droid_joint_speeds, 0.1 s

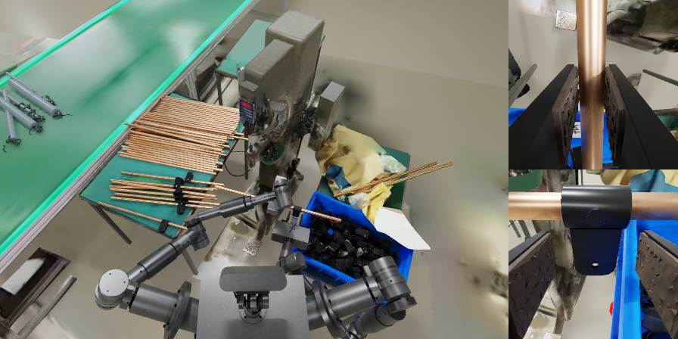R joints 92 -117 -123 -117 -62 77 54, 388 -203 190, 88 -30 -38, -32 -95 1, 48. L joints 5 122 -57 -57 -32 105 -150, 450 -111 214, 27 -2 -96, 92 -30 26, 15. Camera -183 10 1389, 57 -2 -82, -2 -100 1

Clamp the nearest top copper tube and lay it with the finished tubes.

[-0.01, 0.03, -0.02, 0.00, -0.01, -0.02, 0.07, 0.39, 0.00, 0.00, 0.00, 0.00, 0.00, 0.00, 0.00, 1.00]
